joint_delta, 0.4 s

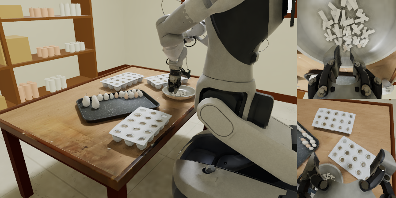R joints -99 -78 94 -128 -76 -4 64, 462 -238 250, 83 13 -54, 16 -99 0, 126. L joints 33 -104 13 -53 40 -33 -61, 323 -99 30, 1 0 -100, -94 34 -1, 21. Camera -212 1019 509, 50 -77 -39, -84 -54 0

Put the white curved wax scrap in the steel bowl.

L450579462348440527414501
